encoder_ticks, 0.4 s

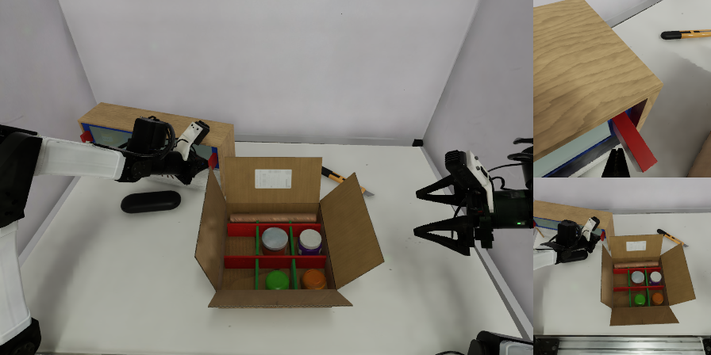R joints -11 56 58 -72 -64 -69, 190 -279 274, 30 85 -42, -94 33 0, 85. L joints -23 111 69 8 20 11, 470 143 128, 60 -61 -52, -71 -70 1, 0. Camera -183 -18 678, 74 0 -67, 2 -100 2
1927,2685,2703,1229,1324,1266,85,1791,3314,2838,2144,2276,2177,0

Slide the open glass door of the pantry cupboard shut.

1927,2685,2703,1229,1324,1266,86,1789,3300,2832,2144,2284,2182,0
